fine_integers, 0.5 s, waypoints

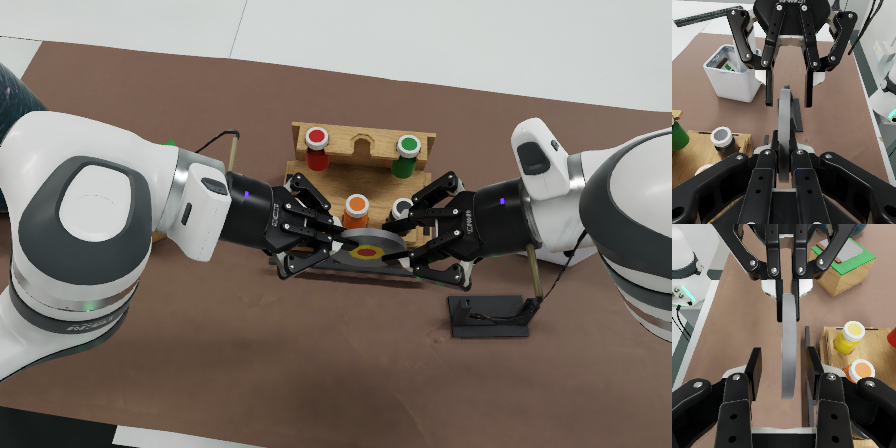R 391 -26 291, -6 78 -63, 100 7 -1, 39. L 390 31 286, 8 -86 -51, -99 -10 1, 11. Camera 181 24 777, 42 4 -91, 13 -99 1
39077,-2609,29132,-16253,-17287,-7715,3913,39044,3098,28620,16871,-15136,9464,1067

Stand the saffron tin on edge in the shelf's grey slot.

39737,-1607,28643,-15965,-17283,-7768,4015,39297,3489,28515,16923,-15488,9332,18
